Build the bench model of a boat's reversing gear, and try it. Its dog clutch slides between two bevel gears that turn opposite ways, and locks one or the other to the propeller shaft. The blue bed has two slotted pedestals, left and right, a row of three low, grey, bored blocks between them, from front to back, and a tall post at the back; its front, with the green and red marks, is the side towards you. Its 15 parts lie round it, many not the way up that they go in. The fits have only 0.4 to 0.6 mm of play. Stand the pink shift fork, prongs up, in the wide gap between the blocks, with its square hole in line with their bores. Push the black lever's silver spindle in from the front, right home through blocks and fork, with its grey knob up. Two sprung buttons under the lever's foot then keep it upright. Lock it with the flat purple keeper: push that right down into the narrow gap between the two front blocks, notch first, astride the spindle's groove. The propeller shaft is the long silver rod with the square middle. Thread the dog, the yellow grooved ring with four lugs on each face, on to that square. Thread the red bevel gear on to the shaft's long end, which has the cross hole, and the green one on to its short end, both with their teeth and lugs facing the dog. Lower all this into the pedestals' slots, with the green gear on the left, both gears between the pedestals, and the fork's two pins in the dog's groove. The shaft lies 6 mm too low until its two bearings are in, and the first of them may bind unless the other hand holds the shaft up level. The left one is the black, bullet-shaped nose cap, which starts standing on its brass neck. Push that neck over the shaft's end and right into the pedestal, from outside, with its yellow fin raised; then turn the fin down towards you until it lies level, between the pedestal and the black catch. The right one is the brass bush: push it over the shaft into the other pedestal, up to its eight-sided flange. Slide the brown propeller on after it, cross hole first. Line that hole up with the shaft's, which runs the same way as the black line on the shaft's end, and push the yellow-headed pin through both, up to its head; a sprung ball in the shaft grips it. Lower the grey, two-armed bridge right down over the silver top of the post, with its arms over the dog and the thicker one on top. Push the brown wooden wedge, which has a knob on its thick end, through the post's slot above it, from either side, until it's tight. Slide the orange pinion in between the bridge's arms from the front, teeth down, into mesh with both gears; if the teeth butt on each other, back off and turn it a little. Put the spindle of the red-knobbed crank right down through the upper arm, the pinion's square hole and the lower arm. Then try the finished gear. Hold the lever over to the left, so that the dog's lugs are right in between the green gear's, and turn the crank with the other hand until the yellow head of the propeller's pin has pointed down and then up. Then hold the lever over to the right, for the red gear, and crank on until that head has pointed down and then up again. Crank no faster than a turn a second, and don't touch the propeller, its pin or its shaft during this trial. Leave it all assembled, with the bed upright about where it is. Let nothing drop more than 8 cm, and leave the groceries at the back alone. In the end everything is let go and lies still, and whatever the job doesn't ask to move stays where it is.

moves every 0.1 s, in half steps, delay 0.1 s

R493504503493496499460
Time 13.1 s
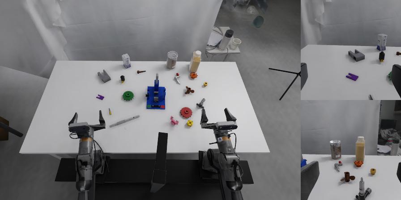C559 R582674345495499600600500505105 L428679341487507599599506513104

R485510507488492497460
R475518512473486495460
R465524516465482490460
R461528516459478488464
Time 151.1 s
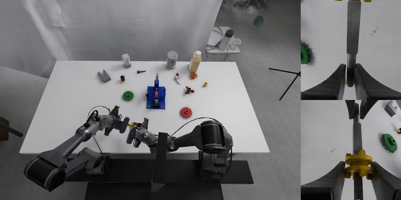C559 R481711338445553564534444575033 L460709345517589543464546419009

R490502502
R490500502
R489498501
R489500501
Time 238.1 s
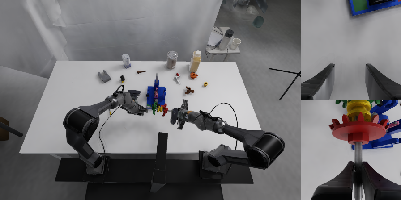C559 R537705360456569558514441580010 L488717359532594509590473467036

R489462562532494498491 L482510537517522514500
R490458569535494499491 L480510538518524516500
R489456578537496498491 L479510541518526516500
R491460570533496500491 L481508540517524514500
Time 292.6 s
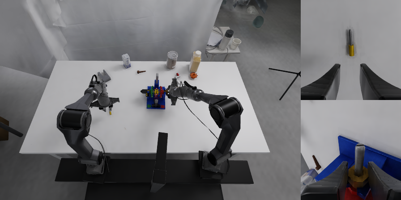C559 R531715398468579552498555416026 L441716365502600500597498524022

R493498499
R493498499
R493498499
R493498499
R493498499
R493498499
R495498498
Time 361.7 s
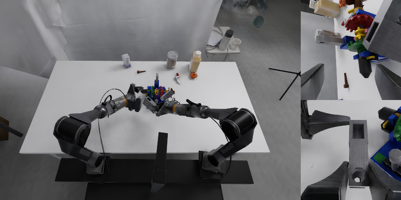C559 R510704366428556541564532570024 L492694382560544566490587451062

R497442580511530495490 L462510570490468498500
R500438577509532496490 L461512569489466496500
R501434574509534496490 L458516568489466494500
R502438567507532497490 L461516560487470495500
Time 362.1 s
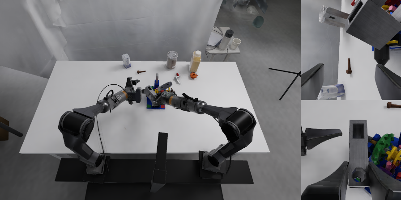C559 R510696379439557556577524560024 L487694394550545574502585448062

R506438566506534495490 L460520560486468493466
R508436565506536493490 L457522564483466492466
R506448552502530495490 L463522553486470493481
R511448548500534496490 L463528553482470490500
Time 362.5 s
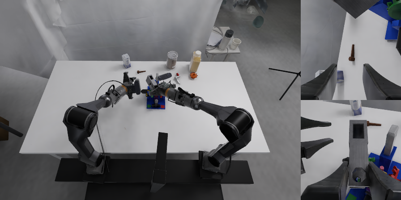C559 R511685391455556570588517544024 L480695406537547580518581444028

R513444547502538495490 L460532556480466490500
R515442546499544494490 L457538559475464485500
R517444543498546490490 L457542559474462481500
R519460531494544487490 L463546554472464478500
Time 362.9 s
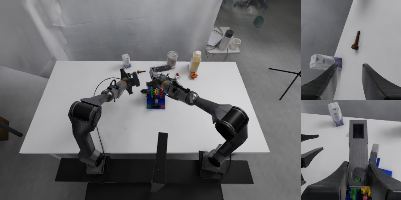C559 R512678397471558577596512527024 L475698415527551581533575442028

R516476521491544484490 L468550550472466478500
R513498509488538484490 L476550544470470474500
R510512502489534485490 L481550540471472471500
R509518500493522490490 L491550537471474470500
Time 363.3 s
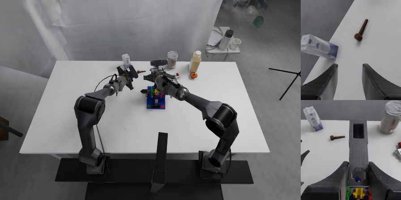C559 R514676400497564577600501504024 L470706425520559578556559441028

R505518502497514497490 L496550535472476467500
R503506503500508500490 L504548533472478464500
R503496505503506501490 L509548533473482462500
R503492505503504503490 L517542532475486461500
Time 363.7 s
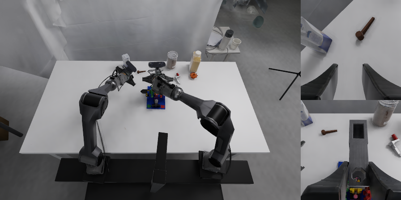C559 R514680399502566575600498499024 L470712432520565573572541444028

R503488505503504503490 L522536528478490462500
R501488506 L519526518484494470500
R503488505 L519520513486496475500
R503490505 L518516511490498478500
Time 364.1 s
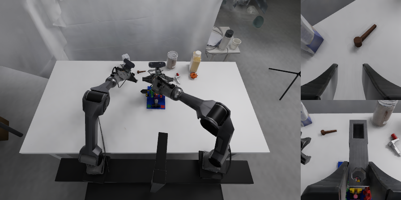C559 R514680399502566575600499498024 L473716437528566569583520447028

R502494504 L520514510490498478500
R501494502 L519512509491500480500
L516512506491502484500
L516510506493502485500
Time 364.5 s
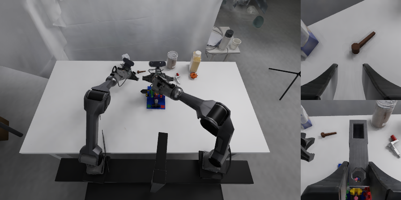C559 R514679400502565576600499497024 L475718440533565568586510449028

L516508506493502485500
L518508505493502485500
L513506500493504490500
L509506496495504494500
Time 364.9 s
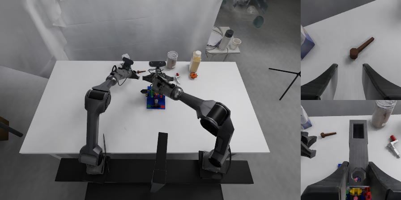C559 R514679400503565576600499497024 L476718442536564568587503450028

L508506494497504497500
L507506492
L507506492
L506506493
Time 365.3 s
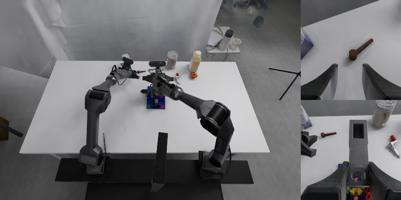C559 R514679400502565576600499497024 L476718442537564567587501451028

L506506493
L505506496
L503504497
hold
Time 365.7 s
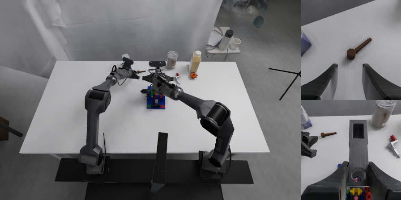C559 R514679400502565576600499497024 L477719442538564566586501450028

hold
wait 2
R503502501497500499490
R503502503493502499490
R503506503490502498490
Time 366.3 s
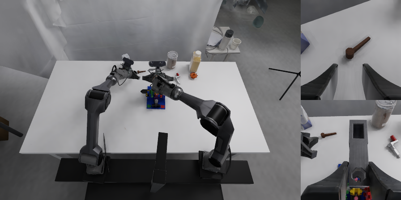C559 R514678400503565576600499497024 L477719441539565566586500449028

R502512499488500499490
R504516500493500499490
R504516500
R504512500
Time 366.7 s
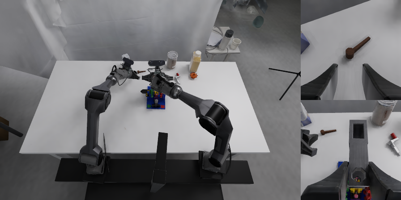C559 R514679400503568573600498497024 L477719441539565566586500449028

R504512500
R504512500
R504510500
R504510500
R504510500
R503508501
R501504502
hold
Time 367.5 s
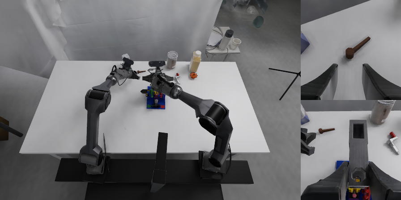C559 R515680400504568573600497497024 L477719441539565566586500449028

hold
hold
hold
R497504495497500499490
R496506491
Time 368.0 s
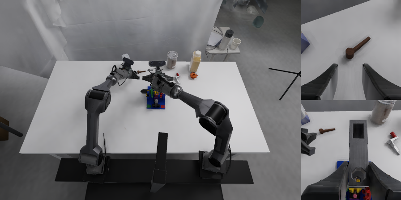C559 R514680400503568573600498497024 L477719441539565566586500449028

R493506494
R492506497502498499490
R495510498
R495514498
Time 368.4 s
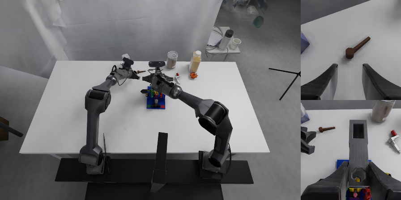C559 R514681400503569572600498497024 L477719441539565566586500449028

R495508498
R495508498
R495508498
R497506499
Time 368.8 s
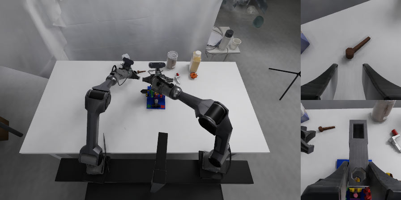C559 R514683400503569573600498497024 L477719441539565566586500449028

R502504499499500498490
R499502498
hold
hold
hold
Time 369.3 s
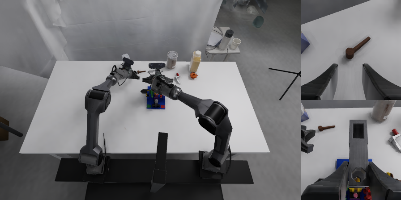C559 R514684400503569572600498497024 L477719441539565566586500449028

hold
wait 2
R500502500500500500509
R498508501
R498514501
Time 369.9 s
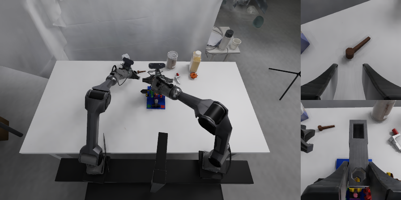C559 R514684400503569572600498497024 L477719441539565566586500449028

R497518499
R497518499
R497520499
R497522499
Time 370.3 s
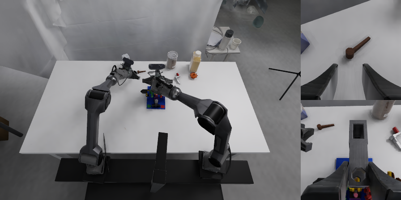C559 R514686400504569572600498497024 L477719441539565566586500449028

R497520499
R497522499
R497524499
R497526499
